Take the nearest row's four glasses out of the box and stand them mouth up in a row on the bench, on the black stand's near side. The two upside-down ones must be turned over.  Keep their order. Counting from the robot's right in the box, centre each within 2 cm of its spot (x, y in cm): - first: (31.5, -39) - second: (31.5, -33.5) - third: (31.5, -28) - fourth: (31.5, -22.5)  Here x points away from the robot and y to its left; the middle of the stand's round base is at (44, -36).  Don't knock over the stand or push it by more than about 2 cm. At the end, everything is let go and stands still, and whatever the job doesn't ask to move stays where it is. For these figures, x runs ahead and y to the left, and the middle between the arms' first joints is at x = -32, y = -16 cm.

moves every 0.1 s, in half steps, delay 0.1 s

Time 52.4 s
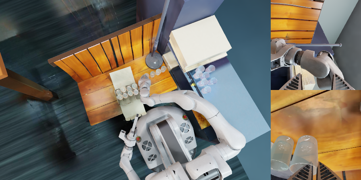C580 R519855340505576564400507500007e582739275 L499806249523464590487407466054e503782116

R504510495
R499504497
hold
hold
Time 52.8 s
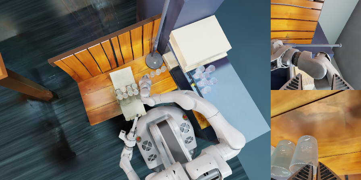C580 R519856340505577564400507501007e583741275 L499806249523464590487407466054e503782116

hold
hold
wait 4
R500500500501500498521
R500500500501500498521
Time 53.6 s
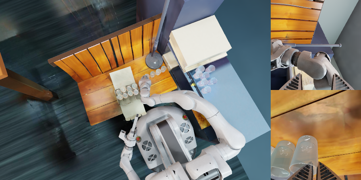C580 R519856340506577564400507501015e583741275 L499806249523464590487407466054e503782116

R499500497500498500513
hold
hold
R499496506
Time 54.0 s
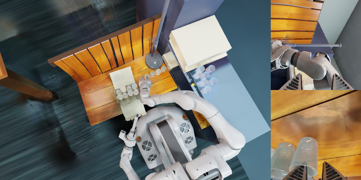C580 R519857338506577564400507500027e583741275 L499806249523464590487407466054e503782116

R499496506
R501490503
R499482502
R499466497
R500452491
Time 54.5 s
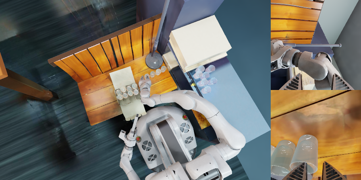C580 R519854338505577564400507499027e583737276 L499806249523464590487407466054e503782116

R504436486
R505424483
R509418480
R512416477
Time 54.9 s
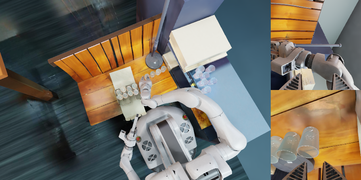C580 R520841333505577564400507499027e584726279 L499806249523464590487407466054e503782116

R514420478
R515426480
R513444486
R510462493
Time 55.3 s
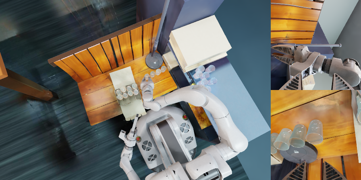C580 R522827329505577564400507499027e586715280 L499806249523464590487407466054e503782116

R505480498e494472493
R504492500e492482494
R499494502
hold
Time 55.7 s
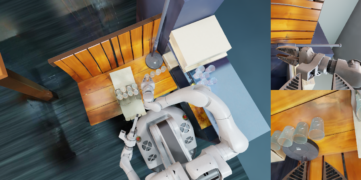C580 R523825328505577564400507500027e586711280 L499806249523464590487407466054e503782116

hold
hold
hold
hold
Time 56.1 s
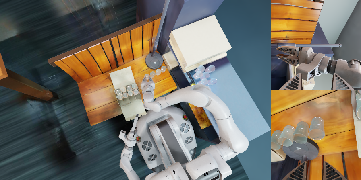C580 R523825328505577564400507500027e586711280 L499806249523464590487407466054e503782116

hold
hold
hold
hold
